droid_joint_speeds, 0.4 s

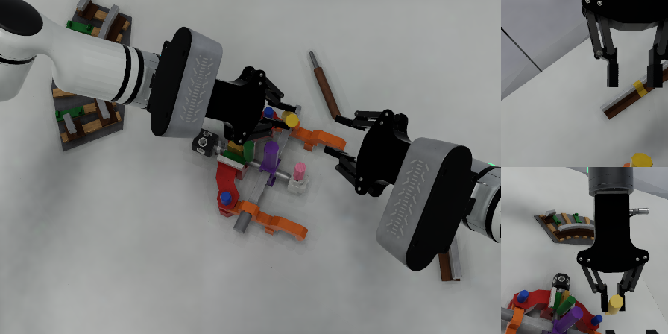R joints 22 70 42 124 -161 35 6, 360 -89 217, 58 53 -62, 81 -31 50, 29. L joints -67 -90 -13 -42 5 -45 145, 415 -26 161, 9 -78 -62, -81 30 -50, 14. Camera 110 14 790, 35 0 -93, 0 -100 0

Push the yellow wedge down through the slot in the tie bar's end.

[0.11, 0.38, 0.04, -0.31, 0.06, 0.05, -0.23, 0.55, 0.00, 0.00, 0.00, 0.00, 0.00, 0.00, 0.00, 1.00]
